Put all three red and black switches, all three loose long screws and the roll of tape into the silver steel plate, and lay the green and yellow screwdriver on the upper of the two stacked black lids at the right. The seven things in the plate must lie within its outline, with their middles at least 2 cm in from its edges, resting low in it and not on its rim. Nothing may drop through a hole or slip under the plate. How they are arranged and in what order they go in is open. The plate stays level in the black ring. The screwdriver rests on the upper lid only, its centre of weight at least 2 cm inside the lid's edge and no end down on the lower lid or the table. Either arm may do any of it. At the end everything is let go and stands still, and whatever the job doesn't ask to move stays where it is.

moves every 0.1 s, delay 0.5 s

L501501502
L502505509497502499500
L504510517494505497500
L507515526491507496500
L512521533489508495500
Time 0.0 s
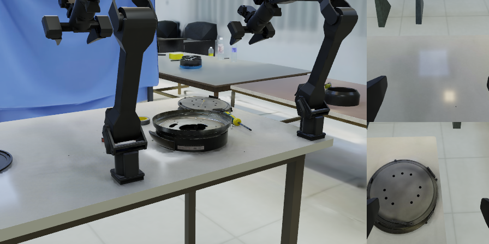C515 R552525621459567562584502554087 L418518541455561565583500556086

L516527539487510494500
L520533541485511494500
L525538543484512494500
L531544542483513494500
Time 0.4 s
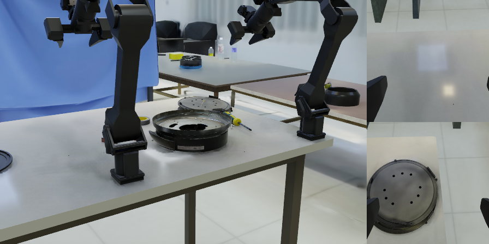C515 R552525621459567562584502554087 L419522547461567563586501552086

L534547540482513495500
L538550537482513495500
L539552531483512496500
L539551524484512497500
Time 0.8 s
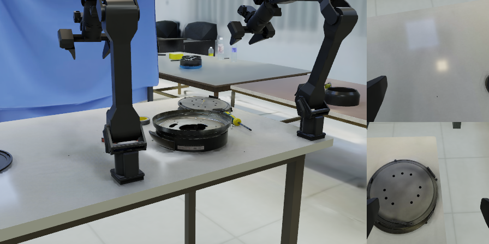C515 R552525621459567562584502554087 L427535564476582552592502538086

L537548519485511498500
L534543513486510498500
L528536509489508499500
L520527505492506499500
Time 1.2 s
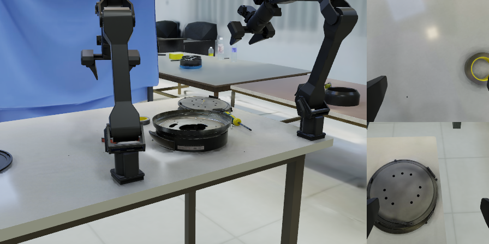C515 R552525621459567562584502554087 L442556578491594533598502520086

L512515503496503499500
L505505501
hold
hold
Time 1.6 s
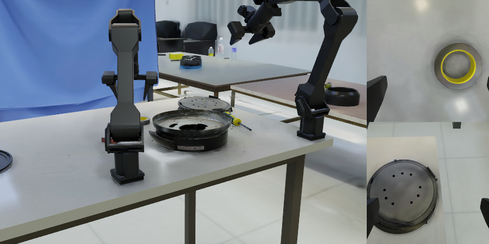C515 R552525621459567562584502554087 L456574584497599515600502506086

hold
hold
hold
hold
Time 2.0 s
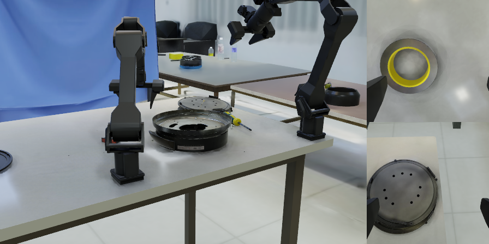C515 R552525621459567562584502554087 L459578584499599511600501503086

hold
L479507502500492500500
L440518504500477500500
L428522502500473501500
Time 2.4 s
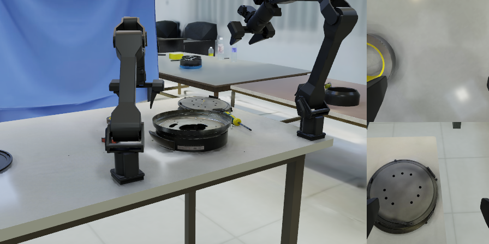C515 R552525621459567562584502554087 L459578584499599512600501503086

L458512500500485501500
L492502500500497500500
L503499501
hold
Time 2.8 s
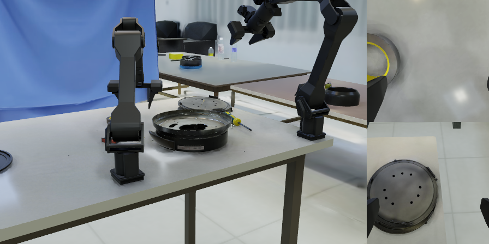C515 R552525621459567562584502554087 L450581585498599512599500515086

hold
hold
hold
L500503500
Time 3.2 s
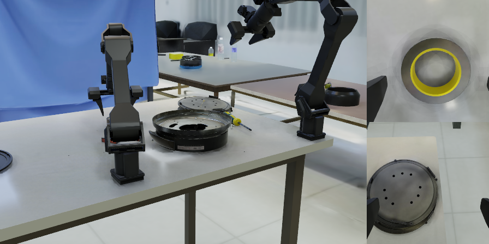C515 R552525621459567562584502554087 L439584585495599511596501529086

L501505500
L500505501
L500504501
L499505500
L500505500
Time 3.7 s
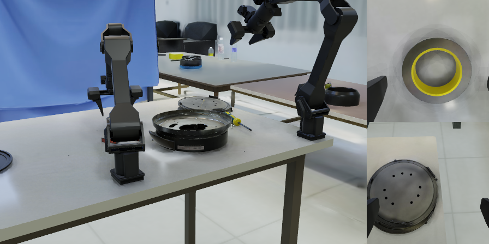C515 R552525621459567562584502553087 L439585585495599511596501530086

L500505501
L500505501
L500504501
L499504500
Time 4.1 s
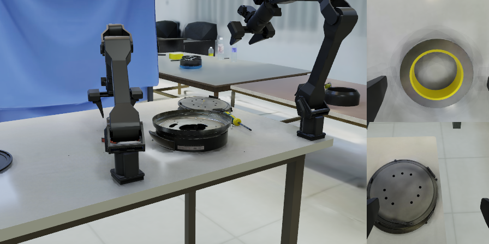C515 R552525621459567562584502553087 L439586585495599511596501529086

L500505501
L500505501
L500504501
L500503500
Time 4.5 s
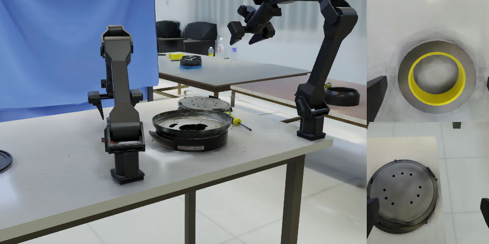C515 R552525621459567562584502553087 L439588585495599511596501529086

L500502500
hold
hold
hold
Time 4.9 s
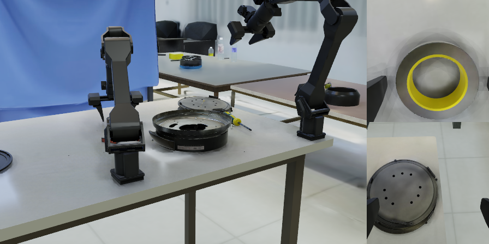C515 R552525621459567562584502553087 L439590585495599511596501529086

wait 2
L500500500499500500465
L500500500499500500465
L499501500500500500480
L500501500500500500490
L500500500500500500490
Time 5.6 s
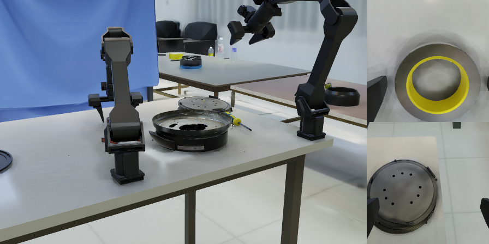C515 R552525621459567562584502553087 L439590586495599511596501529086

L500500500500500500490
L503486496
L506470494
L514464490500506500490
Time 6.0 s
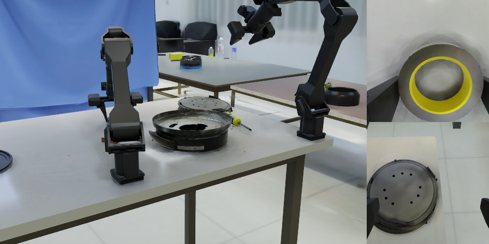C515 R552525621459567562584502553087 L439590586495599511596501529061

L518466489500510500490
L513482493500508500490
L504494497
L499500500
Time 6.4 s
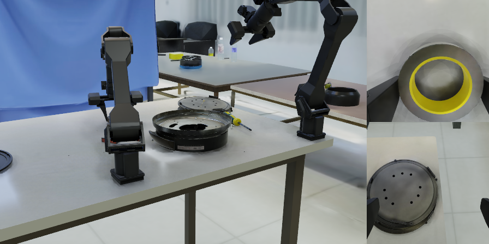C515 R552525621459567562584502553087 L440585585495599510596501529061

hold
hold
hold
L509497499500501500490
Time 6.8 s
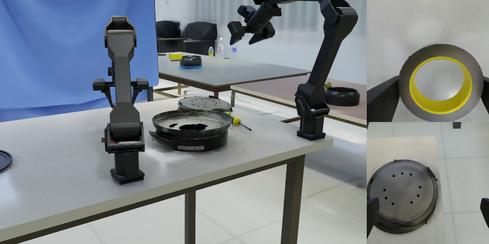C515 R552525621459567562584502553087 L445577582496599510598502520061

L534492493500507500490
L564485483501513500490
L586481468501518500490
L592482455500521500490
L586484445500522500490
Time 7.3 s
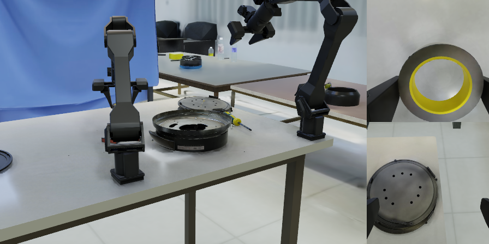C515 R552525621459567562584502553087 L445577582496599510598501519061

L572489441500520500490
L552492448500516500490
L529497466500510500490
L510499486500504500490
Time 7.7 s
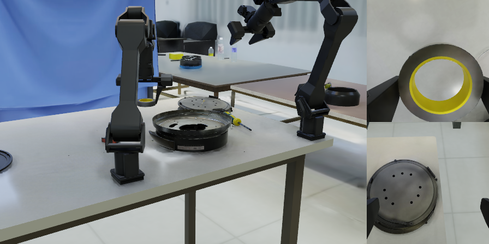C515 R552525621459567562584502553087 L477570571499599512600501496061

L501500498
hold
hold
hold
